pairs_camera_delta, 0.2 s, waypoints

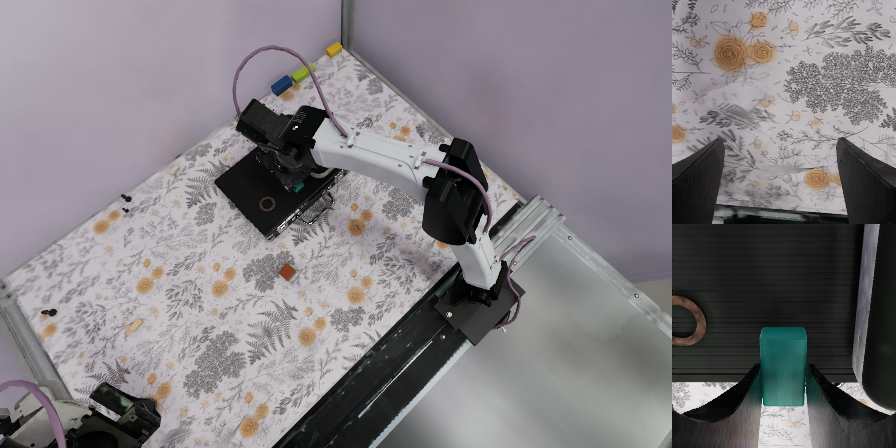R -100 -101 721, -28 1 96, 71 -67 22, 25. L -329 313 495, -40 -8 91, 68 -70 24, 70. Camera 765, 0 -31 -95

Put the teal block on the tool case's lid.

R: position x=-14 y=+1 z=+7 rotation rx=+0.6 ry=-0.9 rz=-1.1 grip=-25 | L: position x=+0 y=+0 z=+0 rotation rx=-0.1 ry=-0.1 rz=+0.0 grip=+1
